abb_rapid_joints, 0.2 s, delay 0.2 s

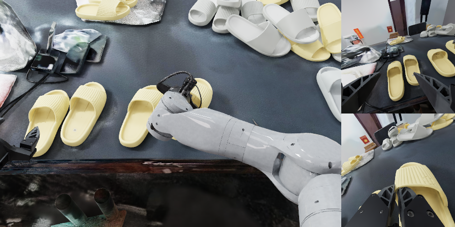R joints -29 -56 14 -80 108 -24 -71, 632 -239 89, 72 -41 -56, -66 -64 -39, 4. L joints 77 -54 -85 -111 -16 46 -21, 560 215 197, 86 -32 -40, -43 -87 -24, 78. Camera 87 -29 756, 57 -18 -80, -30 -95 0
T_ROB_R: MoveAbsJ [-29.2,-56.4,14.0,-80.0,108.5,-24.0,-71.4], vmax, fine, tool0;
T_ROB_R: g_MoveTo 3.9;
T_ROB_L: MoveAbsJ [76.8,-54.4,-85.3,-111.0,-15.6,46.3,-21.3], vmax, fine, tool0;
T_ROB_L: g_MoveTo 77.5;

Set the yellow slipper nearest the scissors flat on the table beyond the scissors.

T_ROB_R: MoveAbsJ [-28.0,-52.7,15.3,-82.4,109.9,-21.8,-71.1], vmax, fine, tool0;
T_ROB_R: g_MoveTo 0.0;
T_ROB_L: g_MoveTo 78.8;
